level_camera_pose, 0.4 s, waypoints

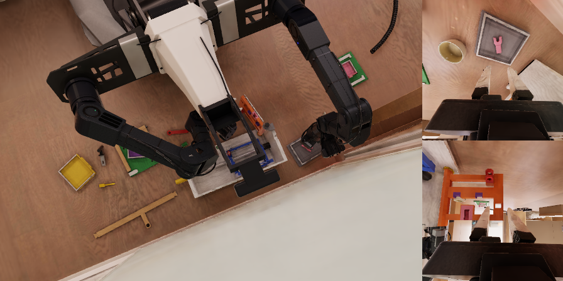R 100 1354 336, 59 70 40, -56 0 83, 33. L 373 1400 212, -3 100 -7, -66 -7 -75, 31. Camera 1494, 0 99 15, 100 0 0
R525839334559570540444500583033 L593850303497600493434493425031

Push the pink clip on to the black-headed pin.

R525839334559570540444500583034 L595858301500600500445500416031
